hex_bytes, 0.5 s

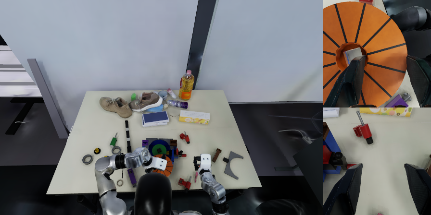R 236 859 385, -2 45 89, 100 0 3, 49. L 7 854 302, 45 88 -16, -30 -2 -95, 48. Camera 987, 2 75 66, 100 -3 0

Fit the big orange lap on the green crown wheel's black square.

8008008008008008006B27FE56C7779747F8558F93
